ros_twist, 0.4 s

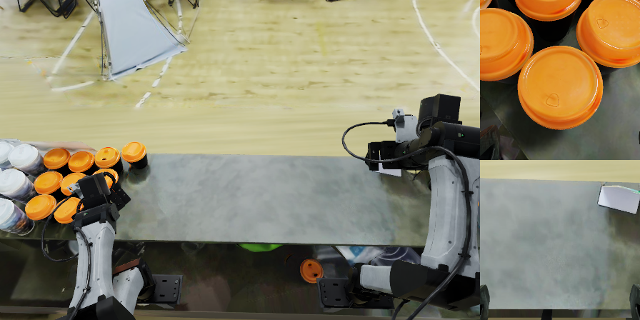R 270 -353 304, 46 0 -89, 1 -100 1, 98. L 210 455 129, 44 51 -74, 76 -65 0, 98. Camera -134 10 890, 56 3 -83, 2 -100 -2

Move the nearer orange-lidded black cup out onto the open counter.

right_twist: {linear: {x: 0.000, y: 0.000, z: 0.000}, angular: {x: 0.00, y: 0.00, z: 0.00}}
right_gripper: {position: 0.098}
left_twist: {linear: {x: 0.003, y: 0.008, z: -0.024}, angular: {x: 0.00, y: 0.01, z: 0.00}}
left_gripper: {position: 0.098}
